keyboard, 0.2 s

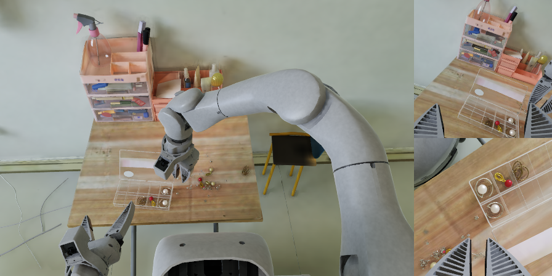R -94 920 642, -6 99 14, -85 -12 51, 20. L -264 824 461, -2 35 93, 94 -31 14, 119. Camera 995, -1 75 66, 100 1 0

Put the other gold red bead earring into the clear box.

R> d12 w6 q11 l1 x1 L> x1
